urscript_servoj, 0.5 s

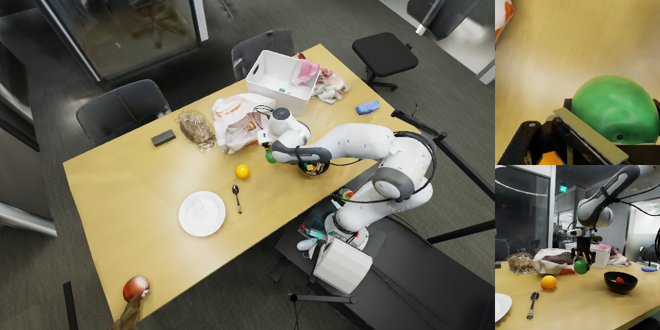R joints -10 -11 7 -142 -1 132 -95, 456 -24 96, 0 -2 -100, -100 -4 0, 76. Camera 175 538 1194, 28 -35 -89, -78 -63 0
servoj([-0.1697, -0.1989, 0.1299, -2.4708, -0.0158, 2.3015, -1.6504])
rq_move(35)

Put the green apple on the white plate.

servoj([-0.0219, -0.0126, 0.3073, -2.2390, -0.0185, 2.2408, -1.3248])
rq_move(150)
